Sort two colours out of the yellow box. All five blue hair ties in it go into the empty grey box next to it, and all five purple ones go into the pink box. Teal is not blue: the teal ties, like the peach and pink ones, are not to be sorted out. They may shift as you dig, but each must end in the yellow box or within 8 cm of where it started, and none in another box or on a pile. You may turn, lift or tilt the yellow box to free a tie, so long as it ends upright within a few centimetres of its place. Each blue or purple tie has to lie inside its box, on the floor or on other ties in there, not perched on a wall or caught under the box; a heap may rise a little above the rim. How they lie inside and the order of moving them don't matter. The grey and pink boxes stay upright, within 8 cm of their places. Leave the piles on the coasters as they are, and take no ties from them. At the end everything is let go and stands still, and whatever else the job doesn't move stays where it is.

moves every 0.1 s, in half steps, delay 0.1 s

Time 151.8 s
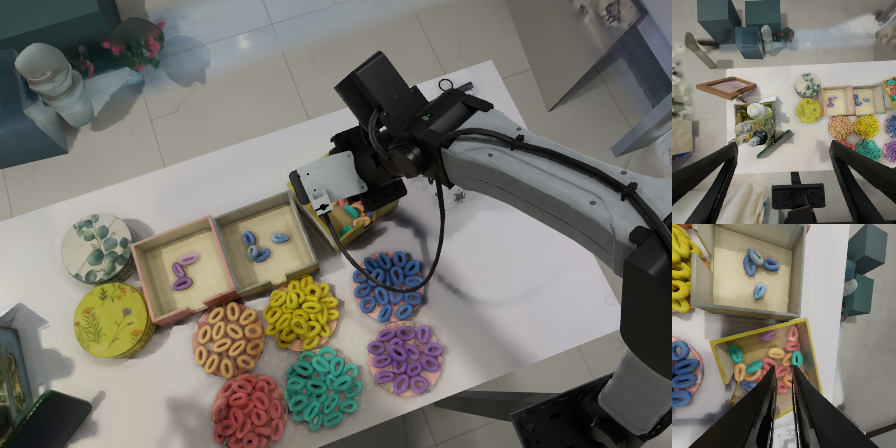C573 R499671317454588508457470585018 L405614249483588545595501533098

R499484506
R498494504
R498498504
hold
hold
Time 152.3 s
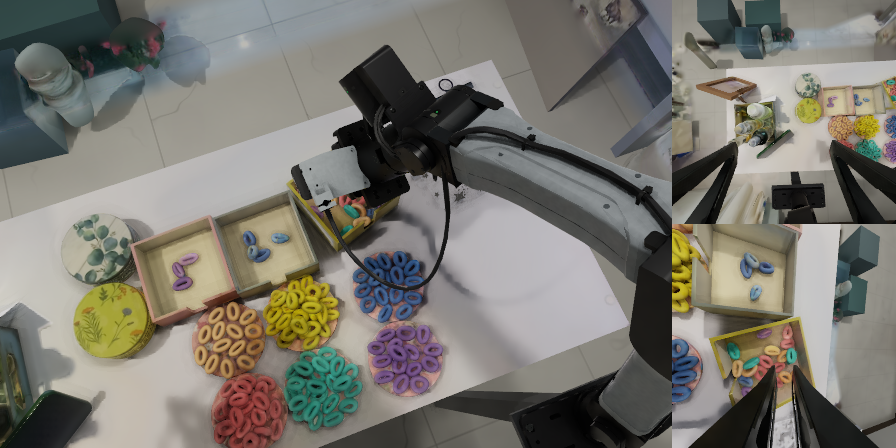C573 R499669317453588510458468585018 L405614249483588545595501533098

hold
R490512493482486492517
R482526487466472483517
R466542489460466482508
R458564486460464486500
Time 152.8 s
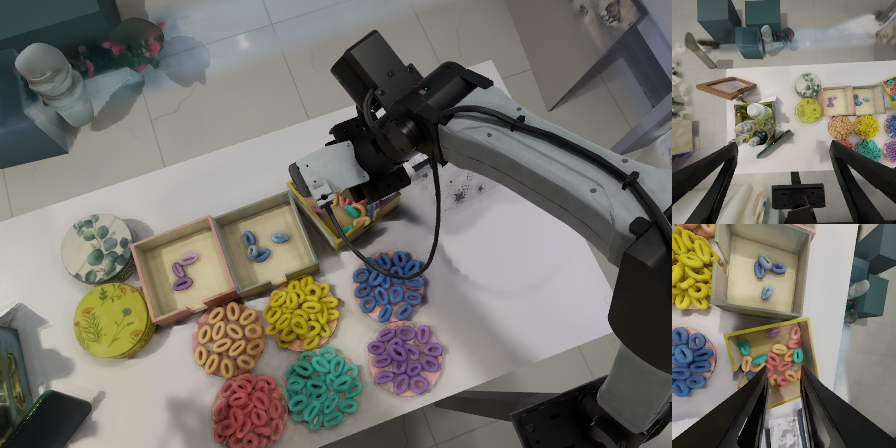C573 R498670316461592494448484584034 L405614249483588545595501533098

R463566481470472493500
R464560484481480498500
R471548481487488499500
R474540480488490497500
R479532479490492498500
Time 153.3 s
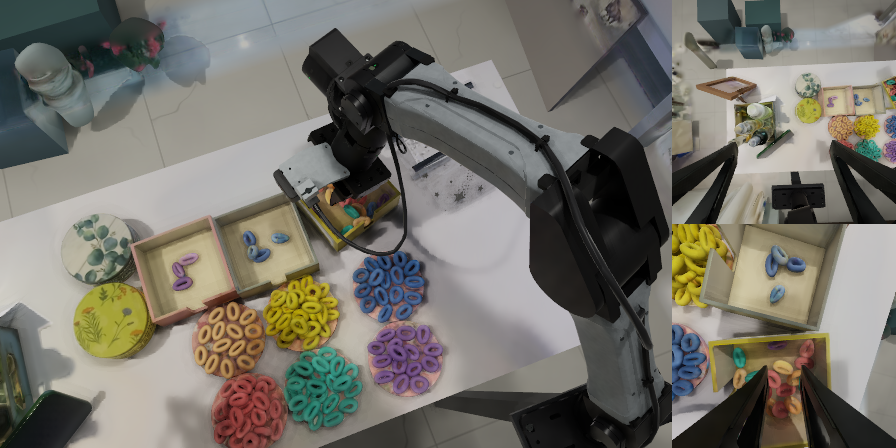C573 R495679315467592480439496579034 L405614249483588545595501533098

R483526484490494498500
R487520485491496500500
R487520485491496500500
R487520485492498499500
R490520484490498498500
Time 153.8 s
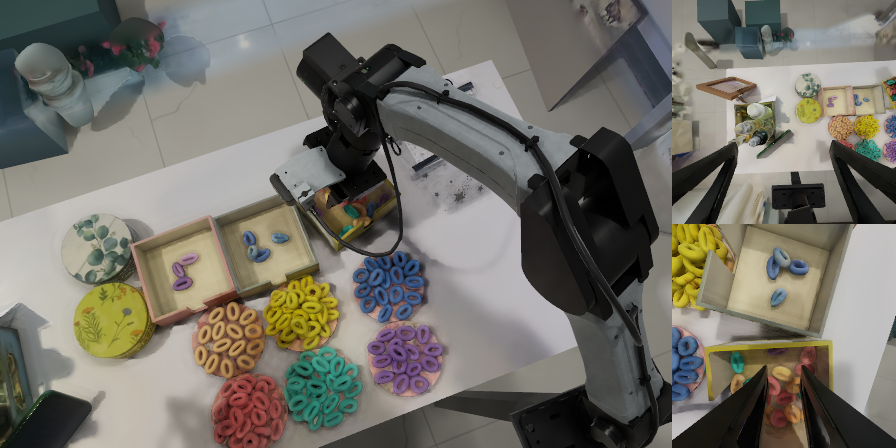C573 R494680315467592478438496578034 L405614249483588545595501533098

R491518487492498499500
R493510490
R495502496
hold
hold
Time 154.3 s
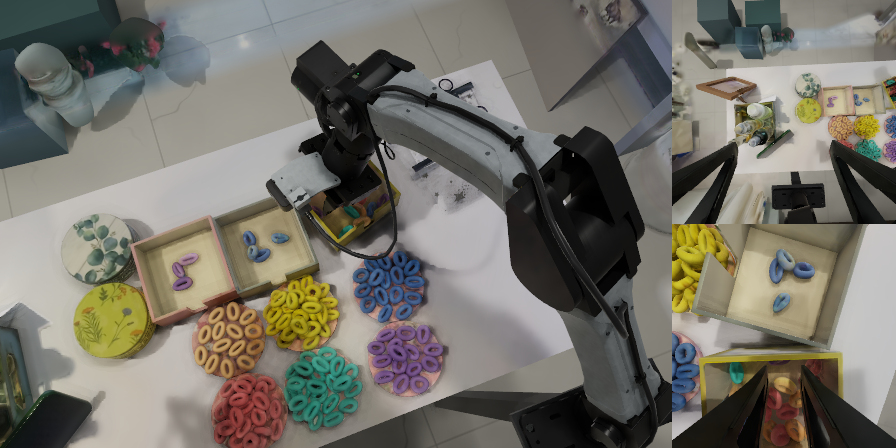C573 R492682313468591475437499577034 L405614249483588545595501533098

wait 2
R499502493
R498502486499498497500
R499502488
R501502492
R503502499
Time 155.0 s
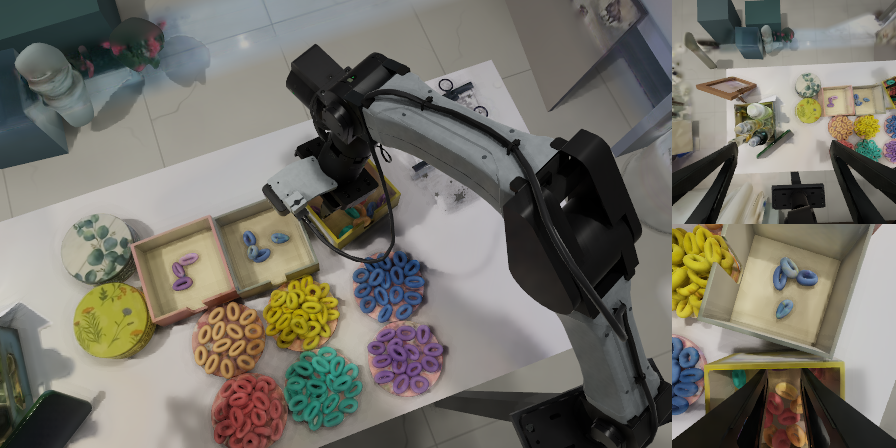C573 R491682311469591474436500576034 L405614249483588545595501533098

R504502500
R504508502
R504512502
R504518500499500497500
R505522498
R504522500497500497500
R504520500
R504518502
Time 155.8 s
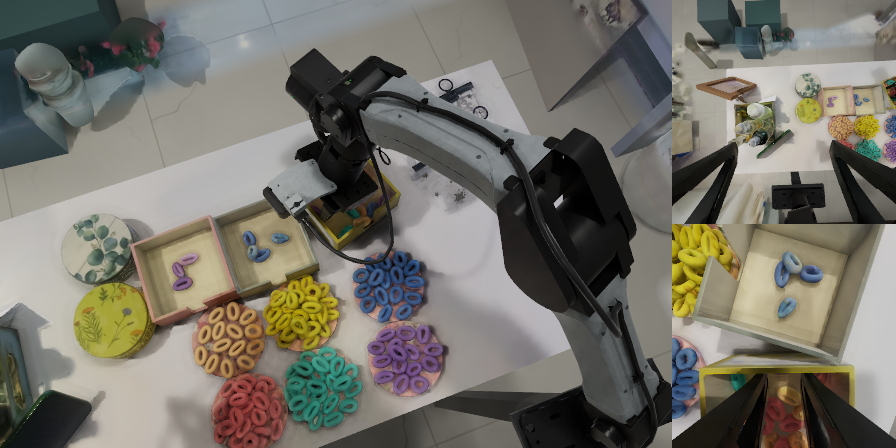C573 R492685311470591472436502576034 L405614249483588545595501533098

R503512503499500497500
R501512503
R500512504
R500506504
R500504504
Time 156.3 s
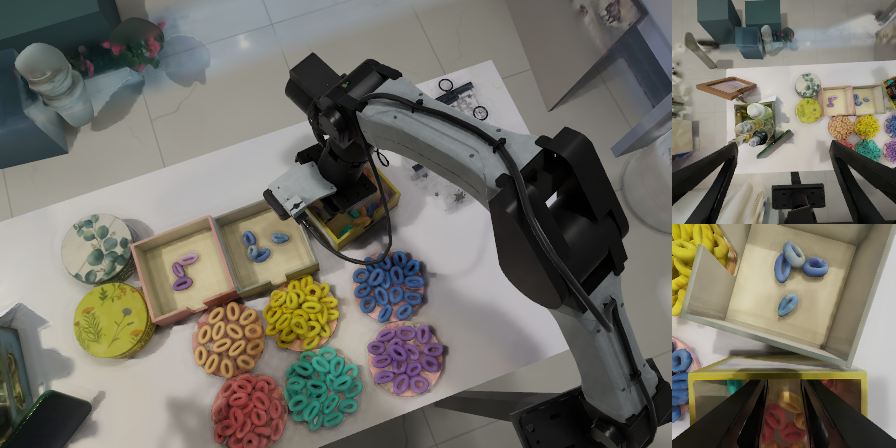C573 R492687311471591472436503576034 L405614249483588545595501533098

R501504503
R501504503
R501504503
R503504503
R501504503
R501504503
R501504503
R503504503
R501504503
R502504501
R502504501
R502504501500500500495
R502504501500500500495
R504504500499500497494
R504504500499500497494
R502494501500500500494
R501482503504500502494
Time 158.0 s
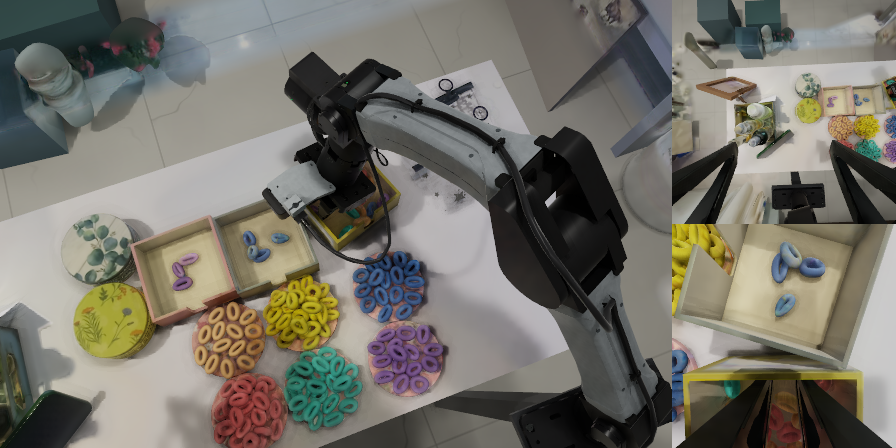C573 R491687311470591472436502576024 L405614249483588545595501533098

R505470504505500504494
R510458507506502505495
R518432508509504509495
R525408509514504513507
R531394518516526494500
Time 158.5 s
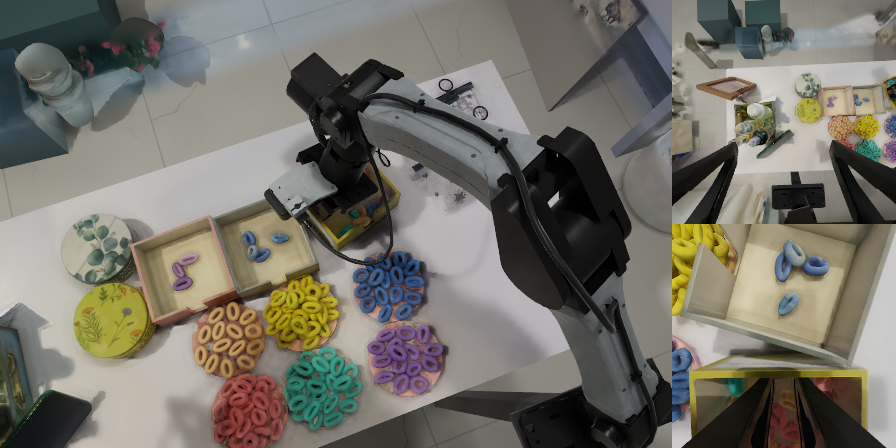C573 R494685311470592473436502577023 L405614249483588545595501533098

R534392526516548474500
R541406531519568458500
R538416541526582452500
R536424538529582454500
R534430537532580457500
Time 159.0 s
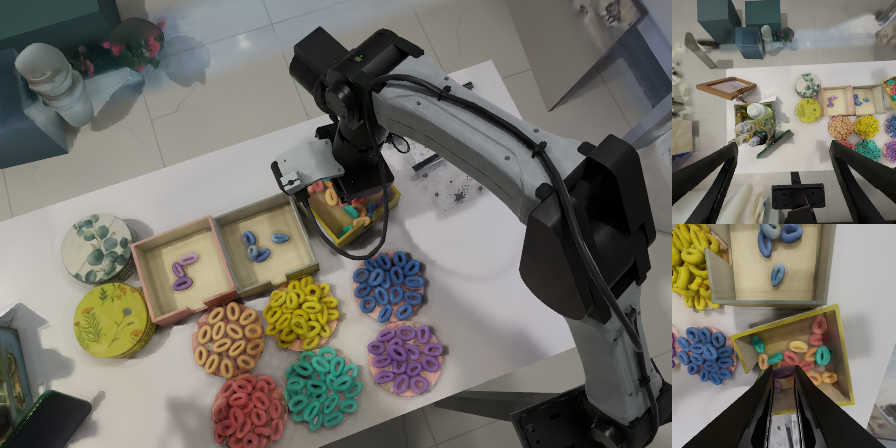C573 R502672315490599487468509594023 L405614249483588545595501533098

R524454529526558472500
R514474522519536487500
R508486512511520494500
R505486504506510496500
R502484501505506498500
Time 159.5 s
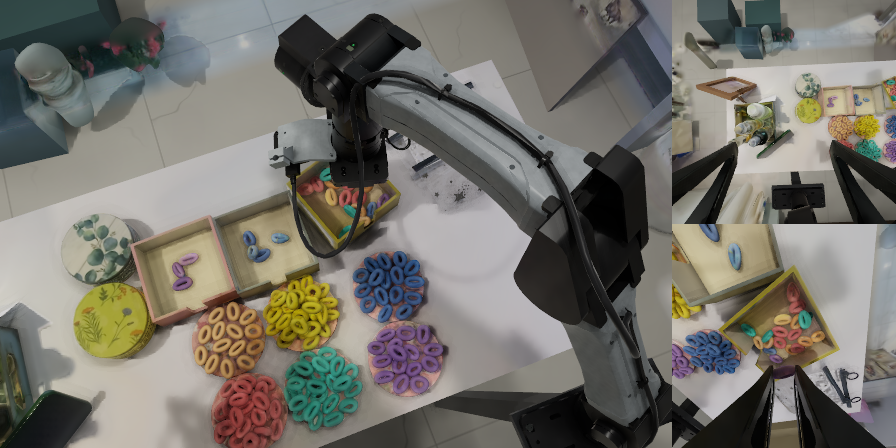C573 R505668318500600498491502600023 L405614249483588545595501533098

R499484502
R497484501
R496484500
R496486498
R498488499
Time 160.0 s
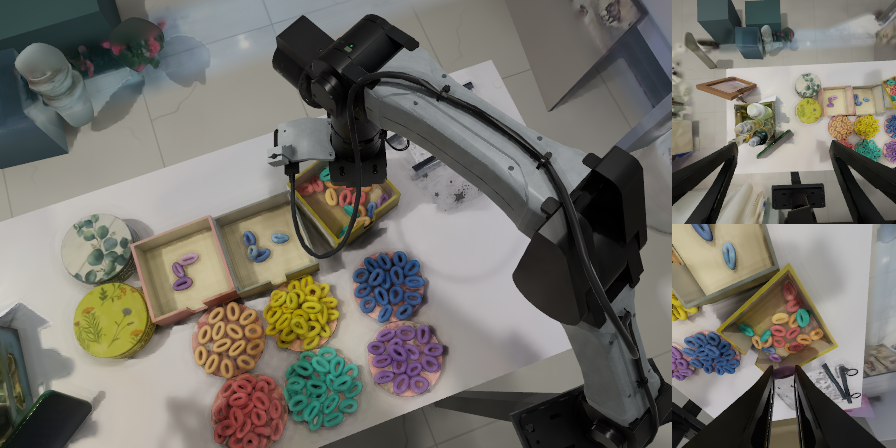C573 R505668319501600499493501600023 L405614249483588545595501533098

R500490500
R500490500
R500490500
R500490500
R500490500
R500490500
R500490500
R500492500
R500496500
hold
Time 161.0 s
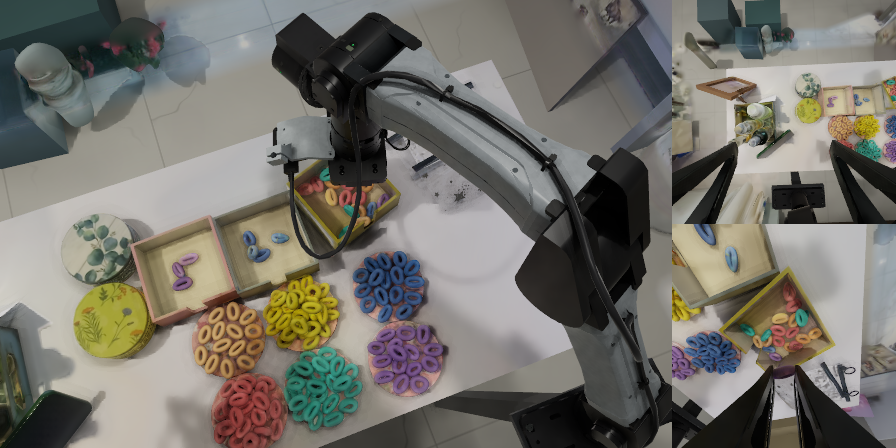C573 R505666318501600500493500600023 L405614249483588545595501533098

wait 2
R479502488500504504500
R459502475500510509500
R428500455502518516500
R403500443503524523500
R390500427499532526500
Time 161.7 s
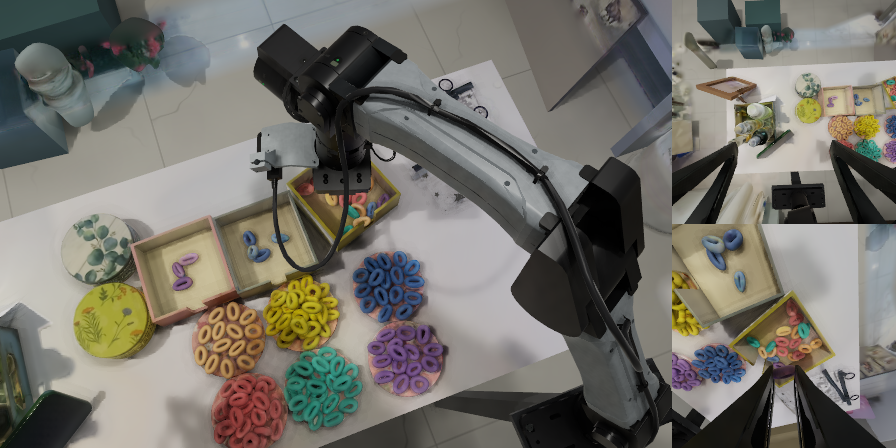C573 R495665314494600505497495600023 L405614249483588545595501533098

R386506418495536526500
R384510417492540527500
R383512419491542529500
R381514423489542530500
R381518424487542529500
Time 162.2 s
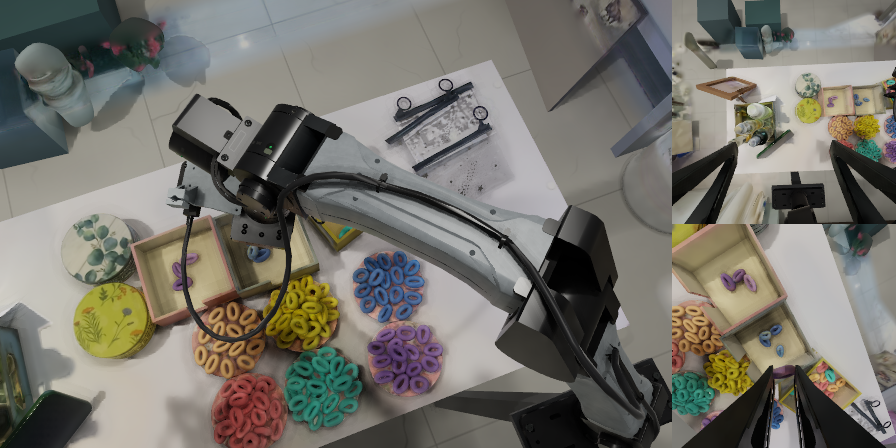C573 R470662298474596511516493598023 L405614249483588545595501533098

R382528431486540527500
R384546437485538524500
R410582457486532511500
R430606475488524503500
R457616498493518497500
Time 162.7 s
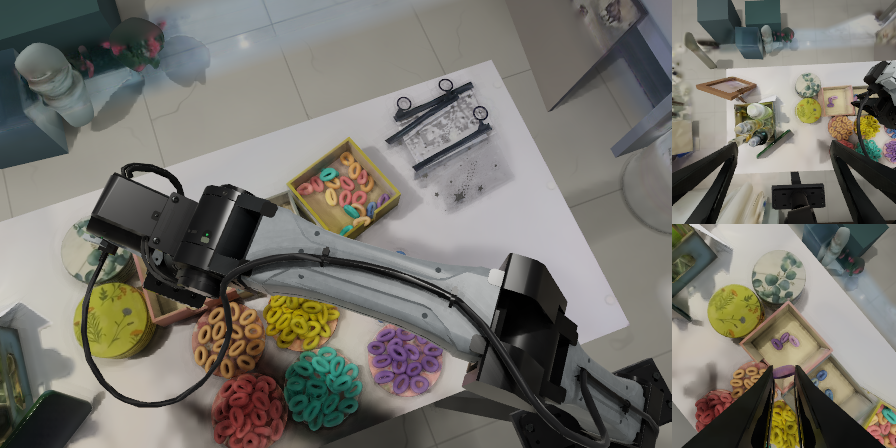C573 R447664284458590511533503594023 L405614249483588545595501533098

R474614510496512494500
R484596510498508495500
R492590507499506493500
R500582504498504490514
R508580501497504488513
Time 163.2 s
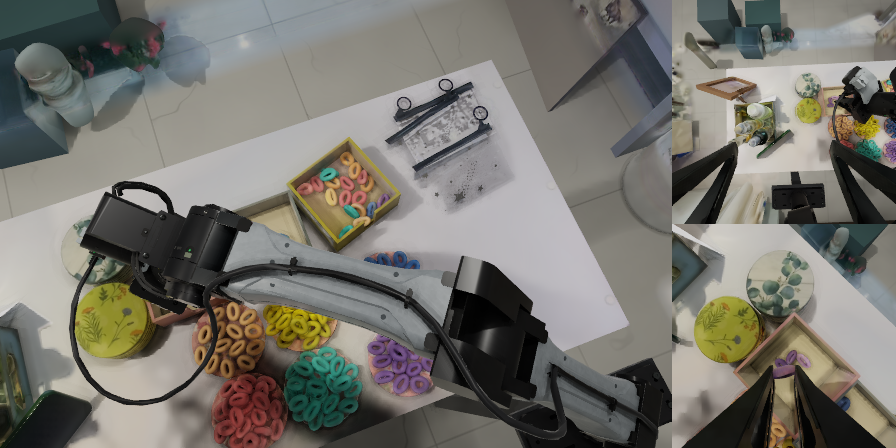C573 R442672286455589513536505593028 L405614249483588545595501533098

R511576500495504487507
R511572500497502488500
R508570501497502488500
R509572500497502488500
R511562500497502488500
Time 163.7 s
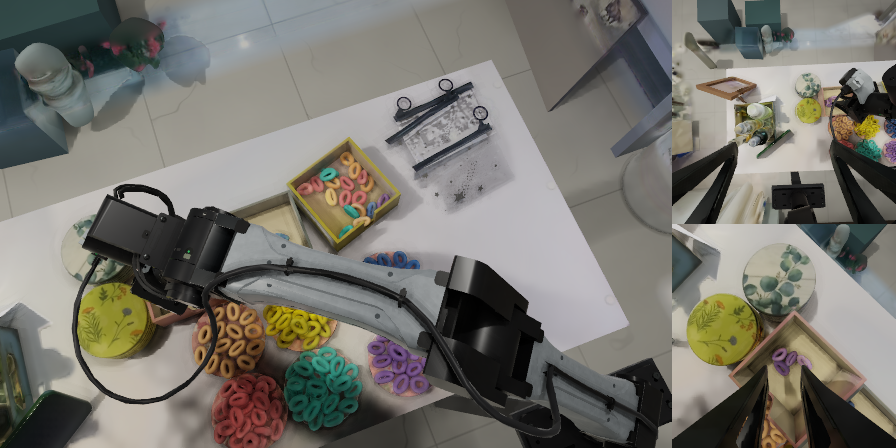C573 R442677286458590512537505593035 L405614249483588545595501533098

R506536501499502493500
R501508503
R499496502
R499496502
R499496502
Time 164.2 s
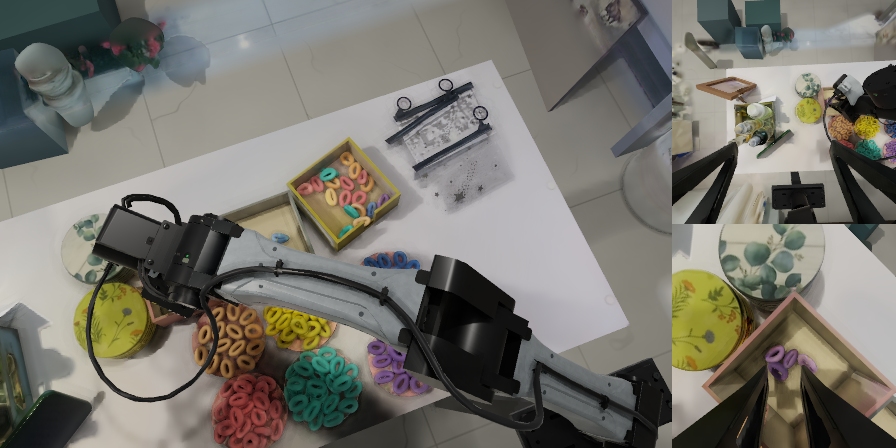C573 R444682286461591512538504592035 L405614249483588545595501533098

R499494502
R499494502
R500494500
R500494500
R500496500
R499494502
R500494500
R504472500
R510450498
R524414500
R531374505503502508500
R559372535510512518495
R594398560517520521495
R626444585519530517494
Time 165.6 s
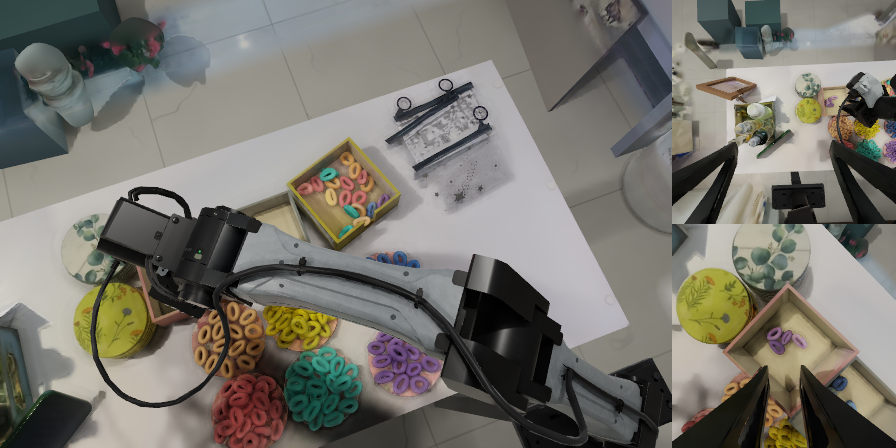C573 R453669287459590515541503591031 L405614249483588545595501533098

R640478594517534512494
R640492589515534511495
R636488583516532514500
R631480583517530516500
R631478583519528517500
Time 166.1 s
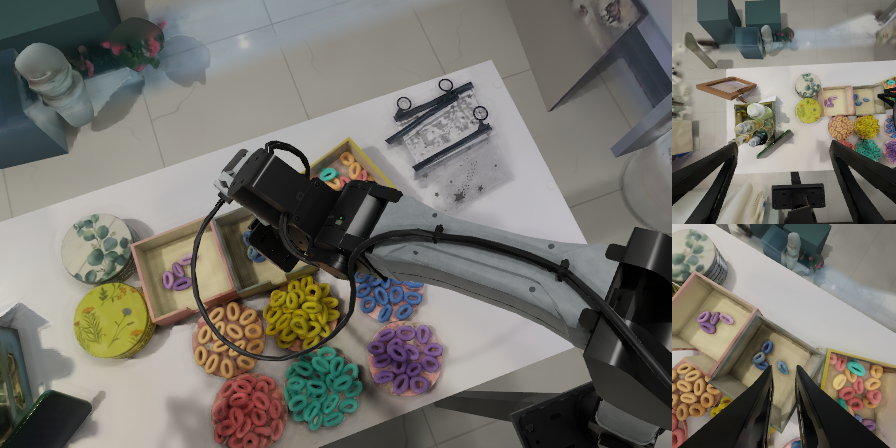C573 R481669306456583535561499579025 L405614249483588545595501533098

R627482579517526516500
R623488573515522515500
R606494563513518515500
R592498554513512515500
R554514540508504510500
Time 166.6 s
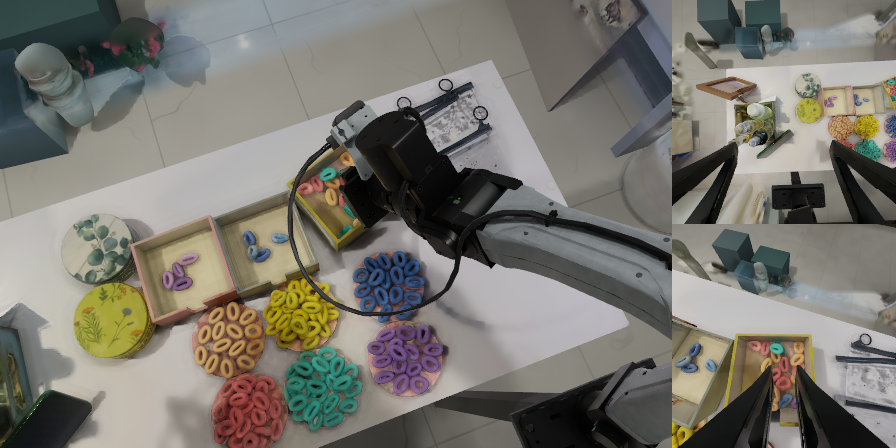C573 R506669323456572554577500564025 L405614249483588545595501533098

R524532529504496506500
R501536518499492502500
R492550507495492498500
R492540499495492496500
R496522498497494497500
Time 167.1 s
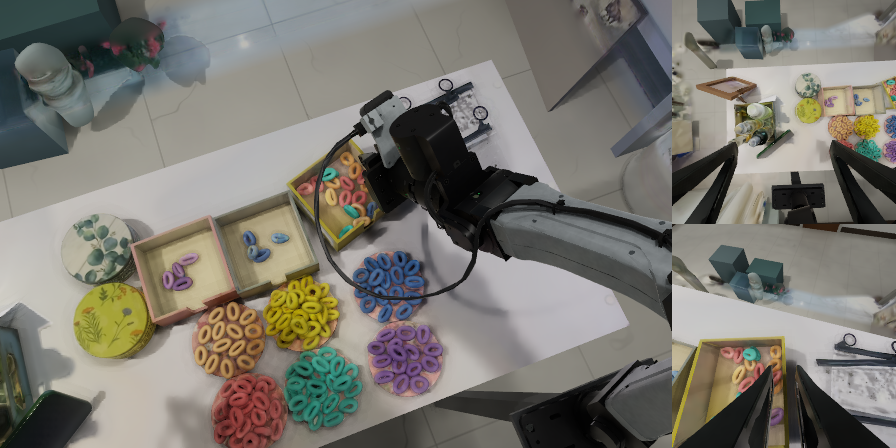C573 R509674328455569556578501563025 L405614249483588545595501533098

R497512497498494499500
R496510498498494499500
R497512497498494499500
R497512497496494498500
R499510497498494499500
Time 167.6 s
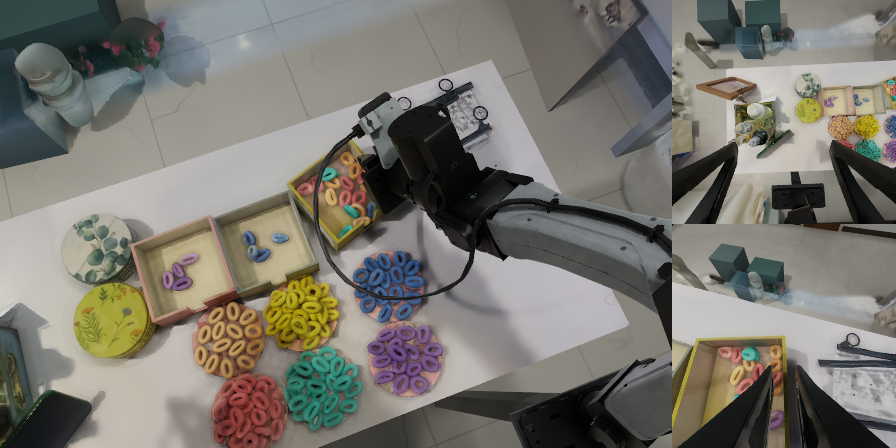C573 R509675328454569555577501564025 L405614249483588545595501533098

R499506497
hold
hold
hold
hold
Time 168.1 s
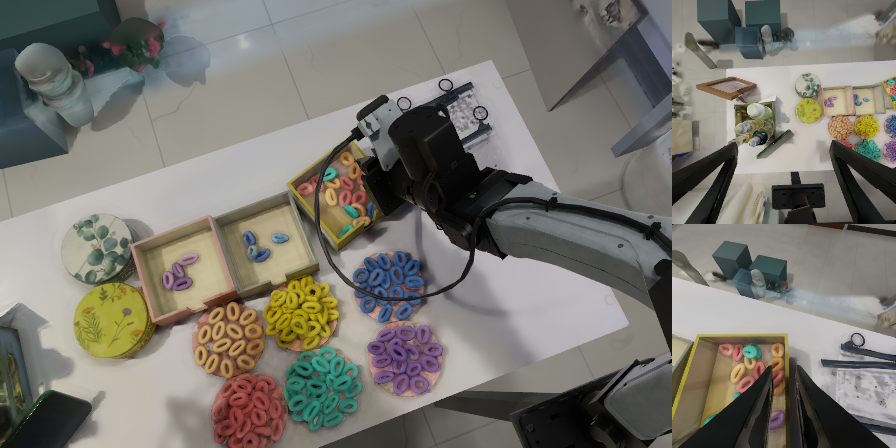C573 R509676328453570554576501565025 L405614249483588545595501533098

hold
R499514508
R496526514500502500500
R494536513
R493534515
R493522515
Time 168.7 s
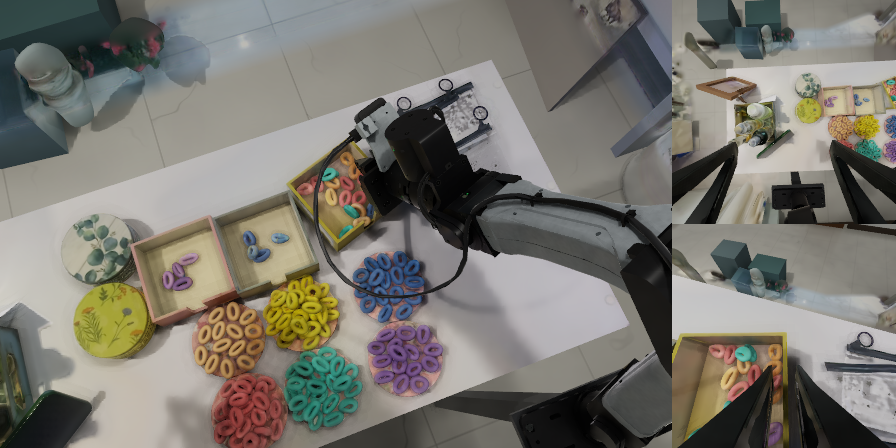C573 R508682329453570554576501565025 L405614249483588545595501533098

R494514513
R493500510
R493494510
R494492508
R494492508
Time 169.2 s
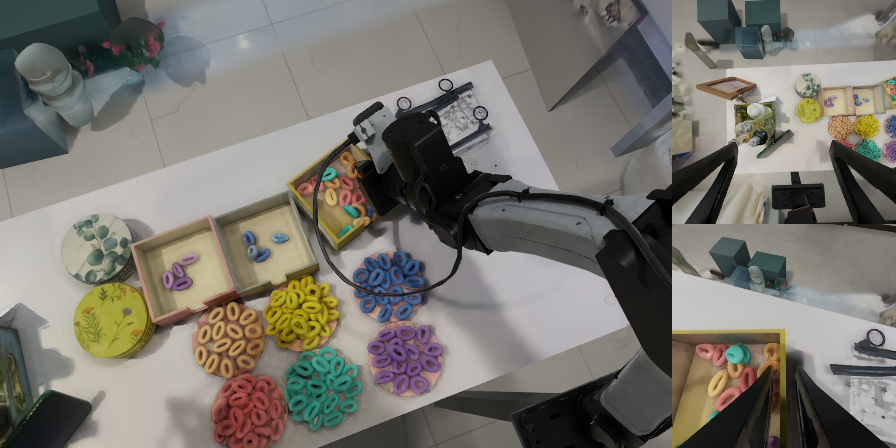C573 R508684330454571553576501565025 L405614249483588545595501533098

R494492508
R494492508
R494492508
R494492508
R495492506
R498492505
R499494502
R499496502
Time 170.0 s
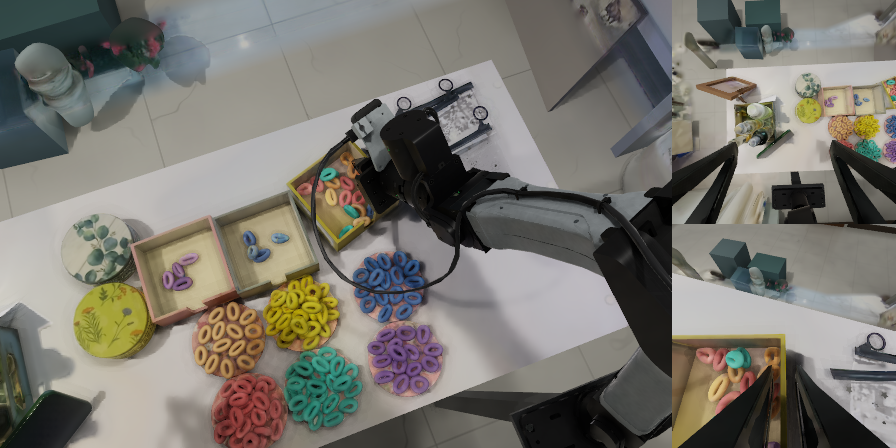C573 R507684331453570554576501565025 L405614249483588545595501533098

R499496502
R500496500
hold
hold
R500498500500500500476
R500500500500500500476
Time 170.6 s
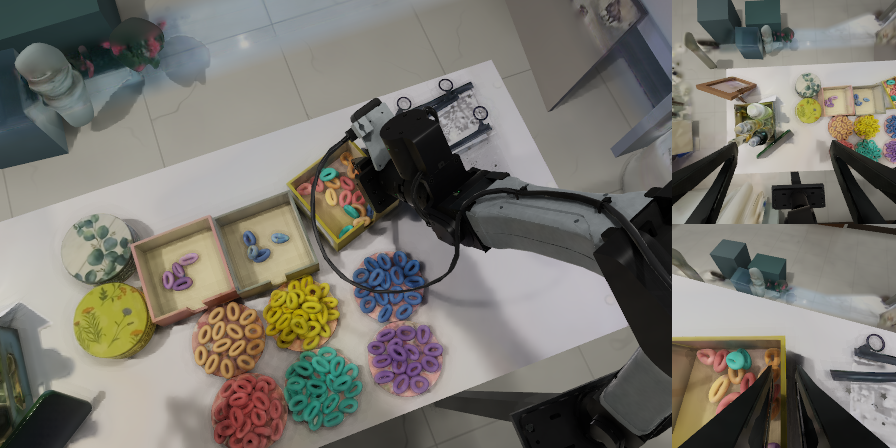C573 R507683331453570554576501565007 L405614249483588545595501533098

R500500500500500500494
hold
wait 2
R503488499
R506474501
R514460508
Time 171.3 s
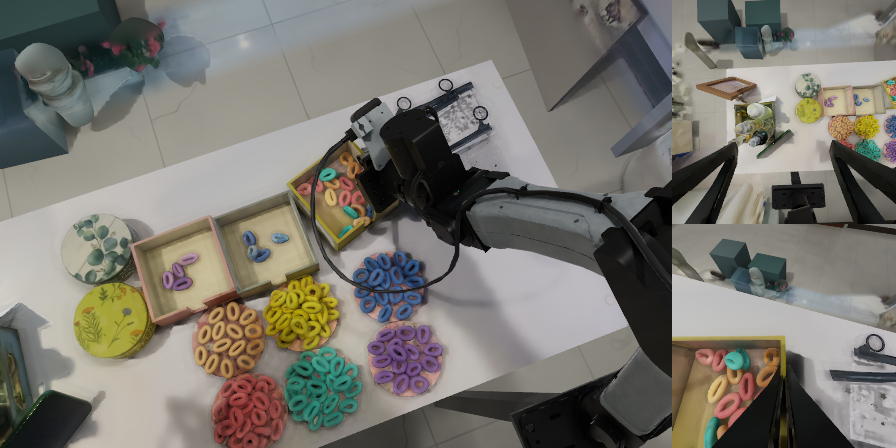C573 R507683331454571553576501565004 L405614249483588545595501533098

R519448515
R513434519502502486497
R502418516501502468497
R490402517505500450497
R482392520510500439497
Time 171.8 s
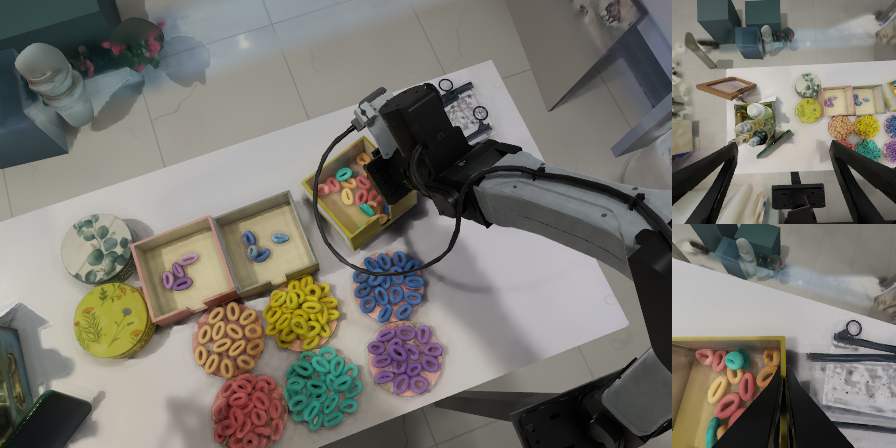C573 R513678330472585544576492564004 L405614249483588545595501533098

R480398526511500432497
R488424527508504424497
R495454526505506430497
R494464528508504438497
R495472526511504457497
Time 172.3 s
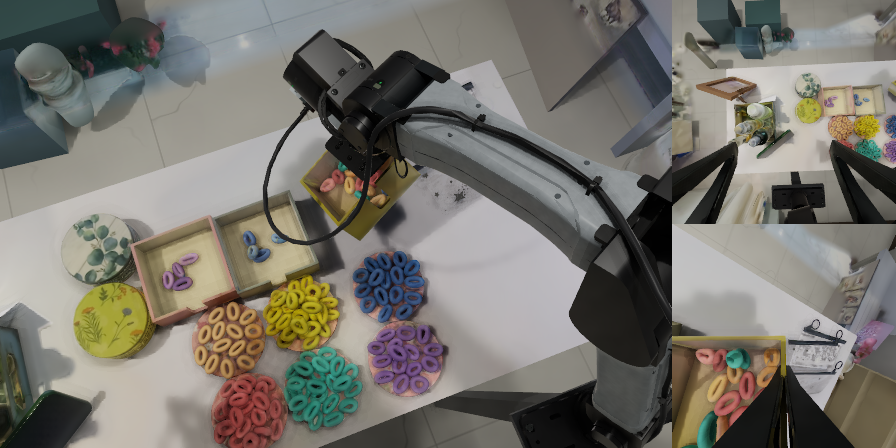C573 R511663331515591538561461569004 L405614249483588545595501533098

R494476524513504471497
R497482516512504483497
R498488510510504492497
R499494506509504495497
R498498504507502494497
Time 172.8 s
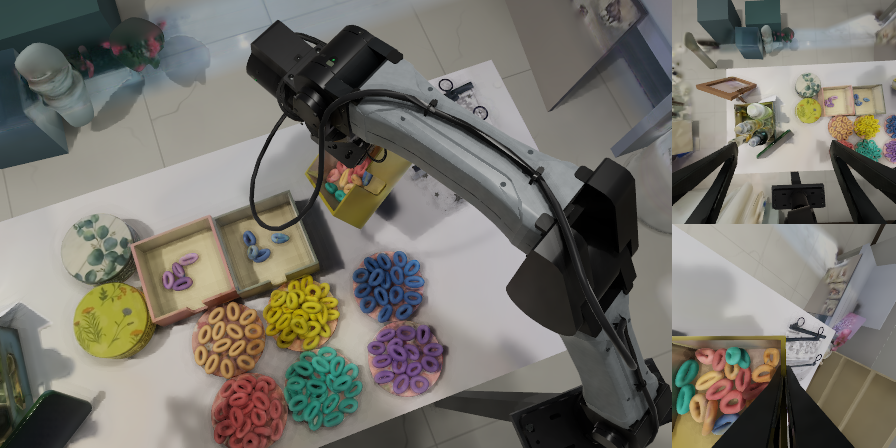C573 R510660334525588541557452567004 L405614249483588545595501533098

R497500503506502496497
R497500503506502496497
hold
hold
hold
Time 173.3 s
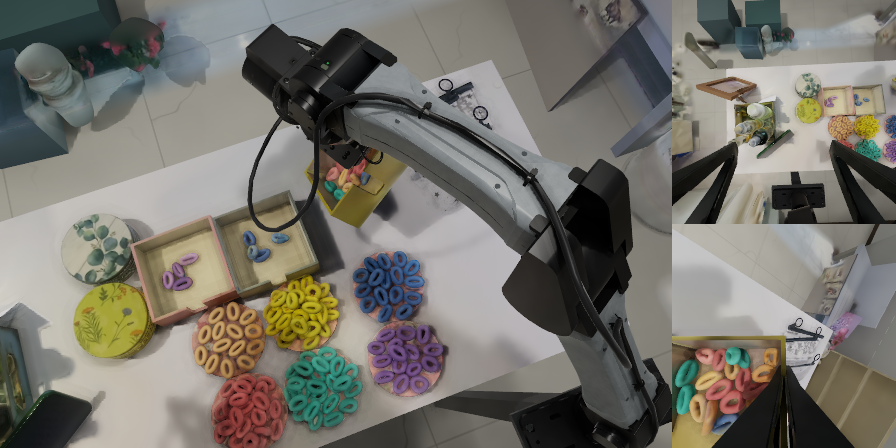C573 R509660334527586543557450565004 L405614249483588545595501533098

hold
hold
hold
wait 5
R503508499504500520497
R507518499509500539497
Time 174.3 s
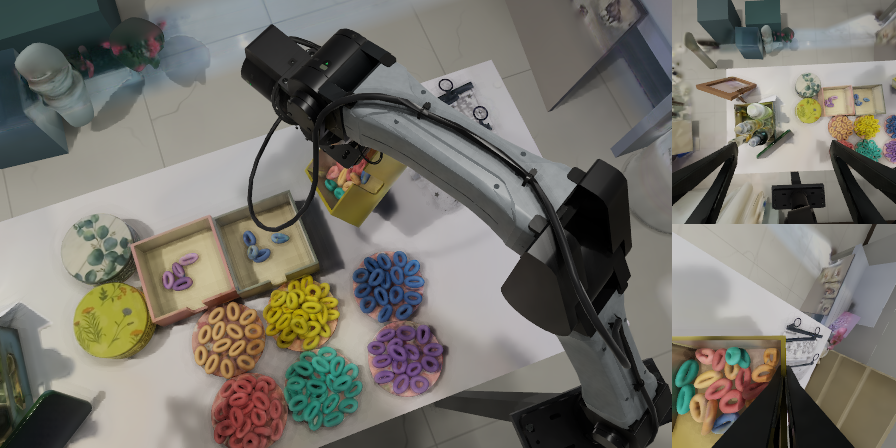C573 R508661335525586545558449563004 L405614249483588545595501533098

R524526486508502561497
R531516481509502577497
R532516483510500586497
R526534477508498585497
R517546468503494571497
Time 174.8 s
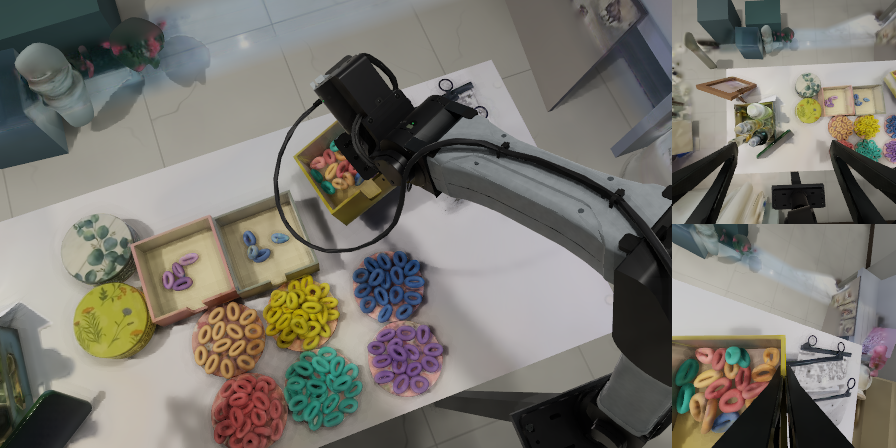C573 R511670337484579559580475555004 L405614249483588545595501533098

R509548465499492561497
R500534467497492547497
R493518471497494536497
R488506477497494525497
R488506479496496518497
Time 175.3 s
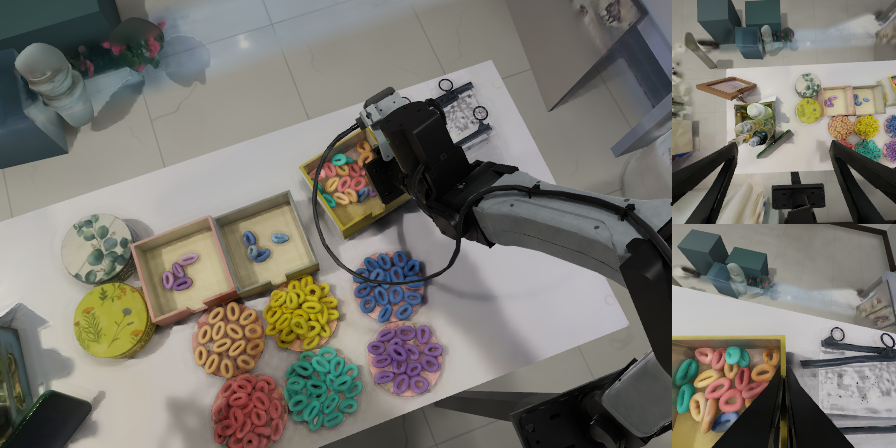C573 R512680333465571561583494555004 L405614249483588545595501533098

R488510479496496514497
R488516479496498509497
R490520478495496506497
R494522480495496506497
R500518485495496506497
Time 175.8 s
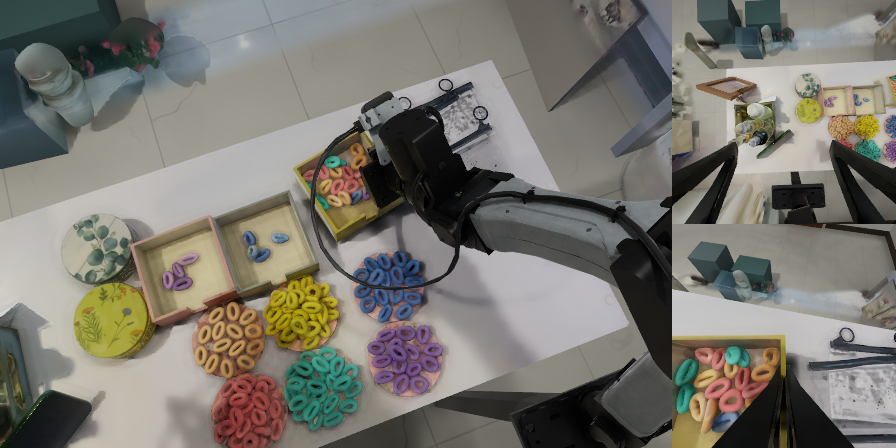C573 R511681333462570561583497555004 L405614249483588545595501533098

R500516485496496505497
R500512485496496505531
R500510485496496505531
R503512484496496505519
R503512484496496505500
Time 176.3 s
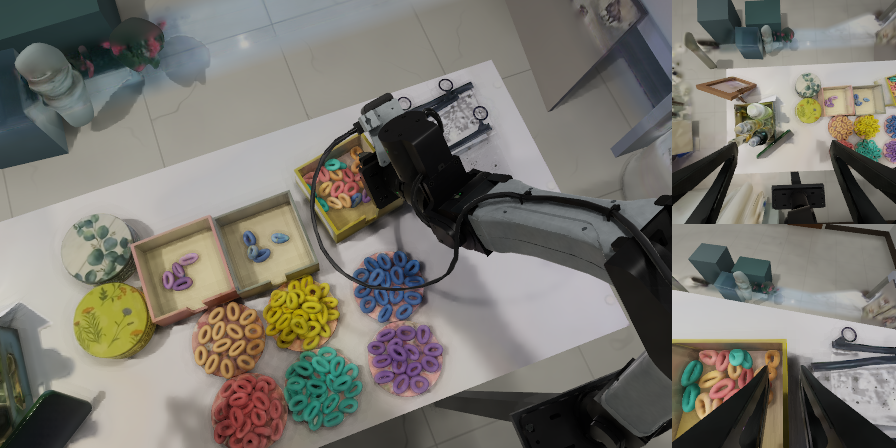C573 R510681333461569561584498555033 L405614249483588545595501533098

R502512486495496502500
R501504492
R507482490
R513464486
R521434477499500497500
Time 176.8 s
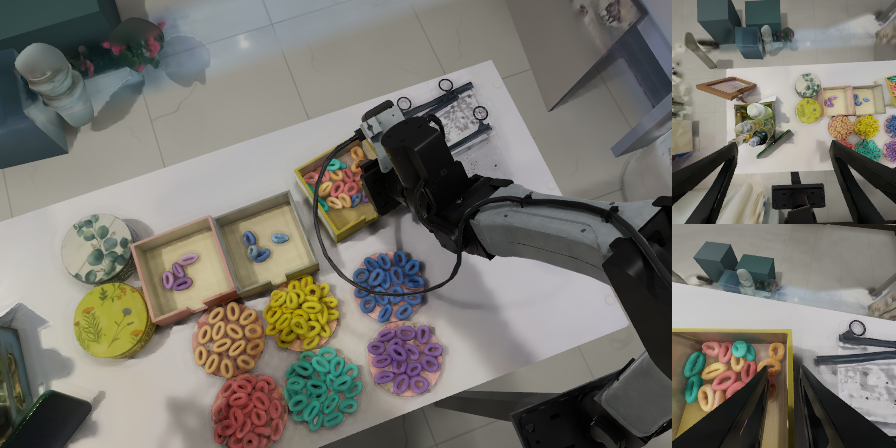C573 R511683329460571558583500556033 L405614249483588545595501533098

R527412475498498495500
R522416479483486475500
R513430491470472456500
R498430505463460450500
R497444512459452451500
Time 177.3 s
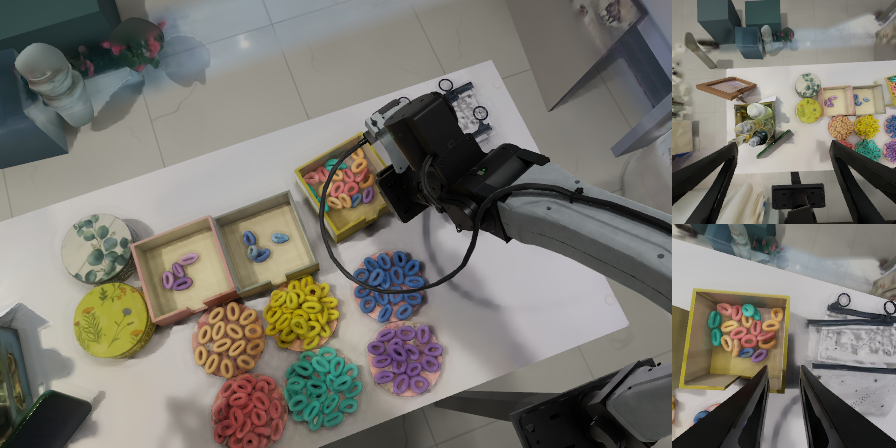C573 R518671321478591534576495564033 L405614249483588545595501533098

R502466505451446452500
R502474505447442457500
R494482513469456477500
R487492520491472496500
R492494512499484502500
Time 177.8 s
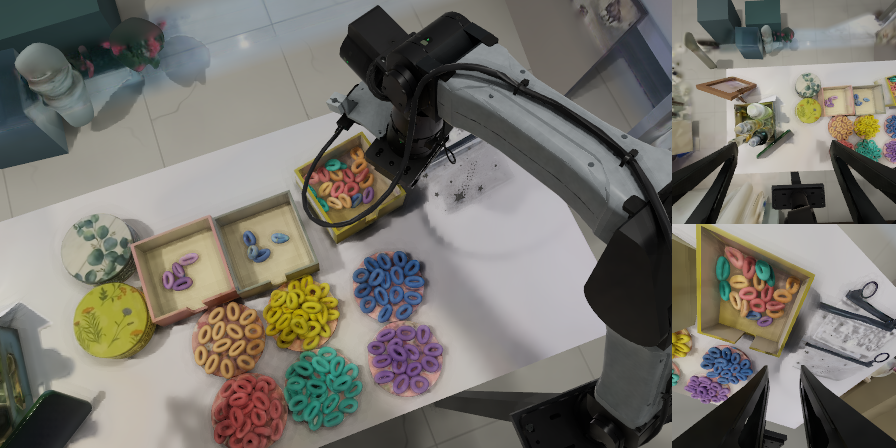C573 R520666320500600500556500583033 L405614249483588545595501533098

R496492509499490502500
R499494508500492500500
R501496507
R501500507
R502500505
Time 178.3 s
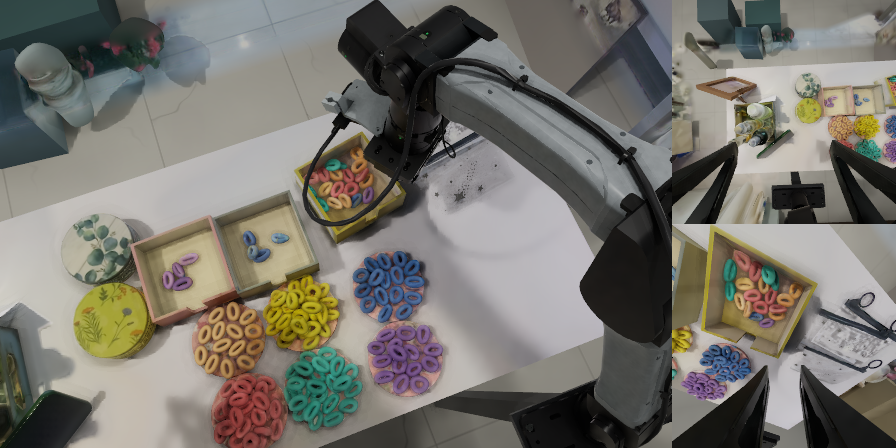C573 R519665320499600500552500585033 L405614249483588545595501533098

hold
hold
hold
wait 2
R484514497498500495507
R468526494499500488507
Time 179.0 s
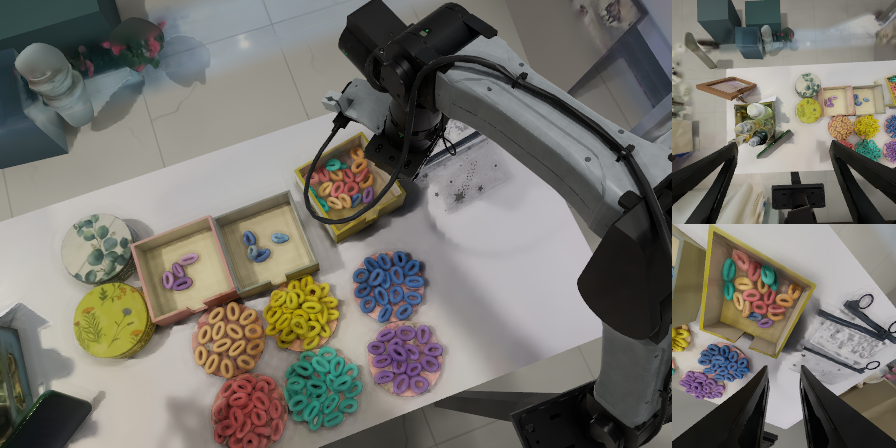C573 R519665321499600500552500586037 L405614249483588545595501533098

R454548490499498482500
R445562482499496478500
R460562482497498477491
R479558488496502480491
R495544496498504486495
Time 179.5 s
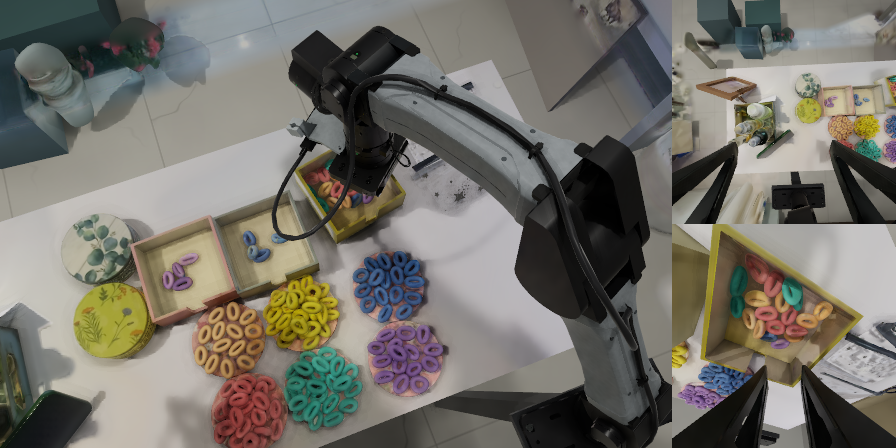C573 R510678318511599494548500588032 L405614249483588545595501533098

R498532499499504488500
R499516497501504492500
R498508499504502495500
R499502497504502495500
R499500497504502495500
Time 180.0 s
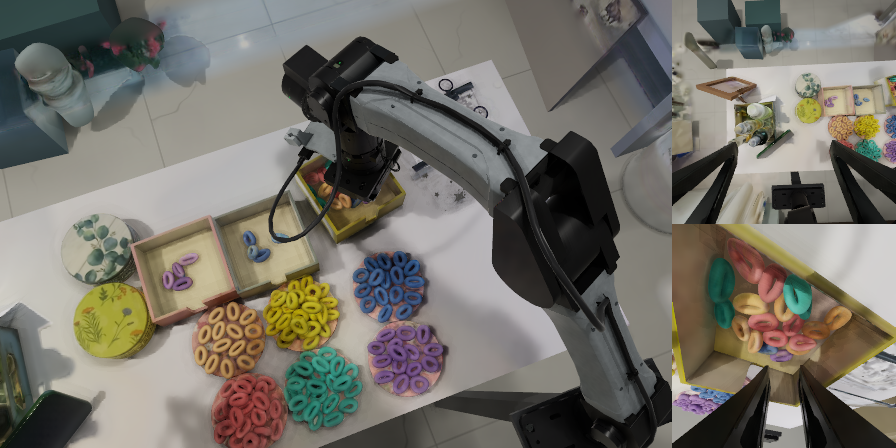C573 R511681318514599492549500587032 L405614249483588545595501533098

R499500497504502495500
hold
hold
hold
hold
hold
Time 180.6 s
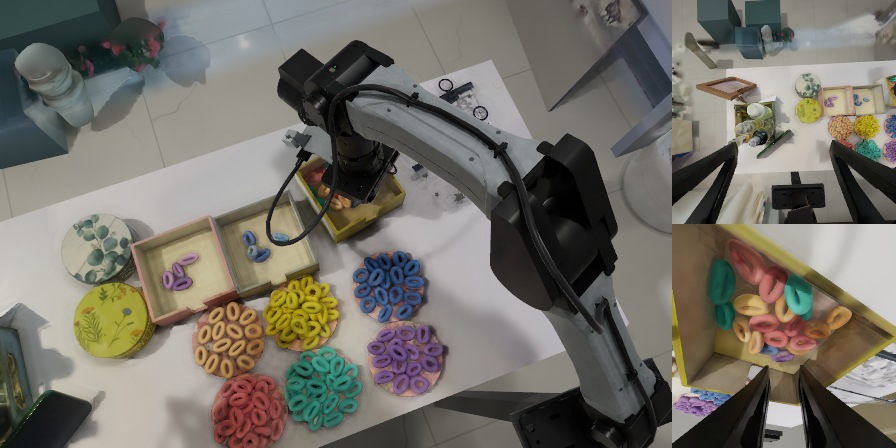C573 R510681318516598493550498587032 L405614249483588545595501533098

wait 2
R500502496500502500500
R501502492498506499500
R501502492
R503502493
R503512493
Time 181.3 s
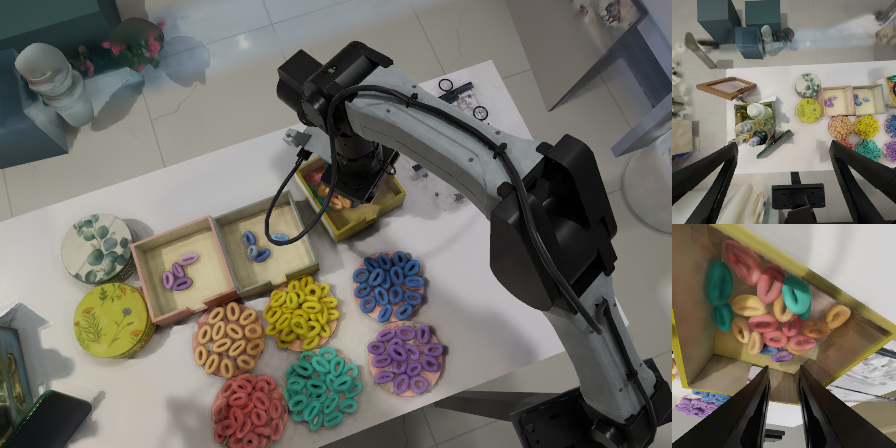C573 R510681318516598494552497586032 L405614249483588545595501533098

R503520493495500496500
R503524493494500495500
R502528495495500496500
R500522496
R498514499498500499500
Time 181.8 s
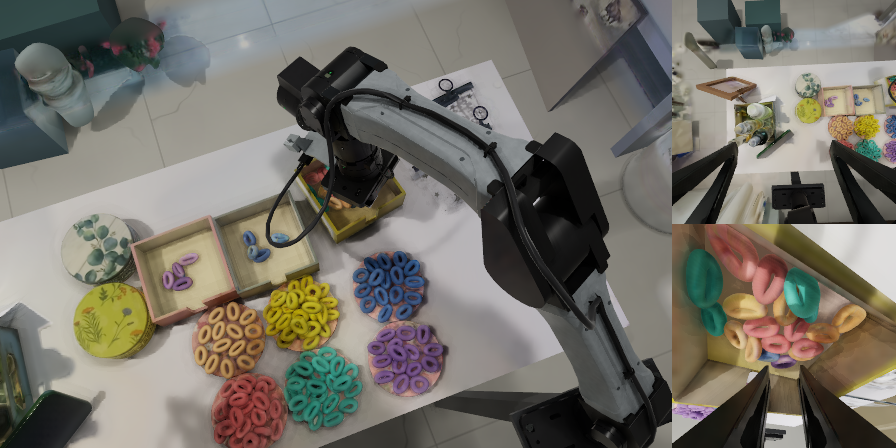C573 R511684317519598491552498585032 L405614249483588545595501533098

R501514498
R499516497
R498514499
R500512500498500499500
R501512498
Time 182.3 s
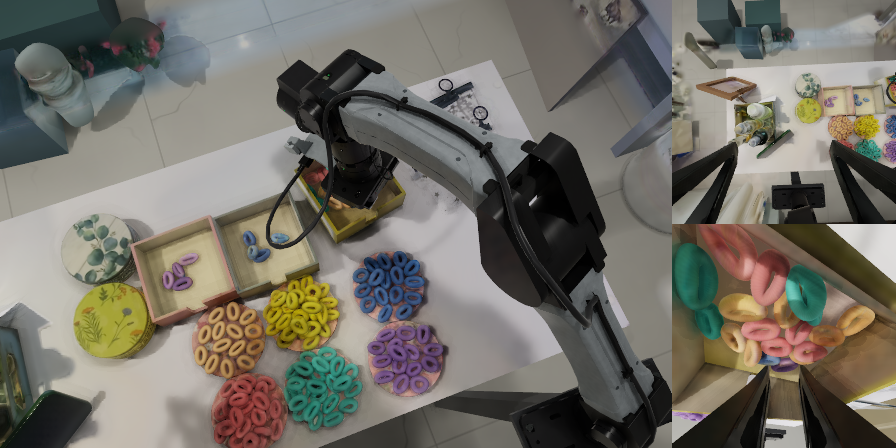C573 R511686317519598491552498585032 L405614249483588545595501533098

R498510499
R497506501
R497506501
R497506503
R497504501
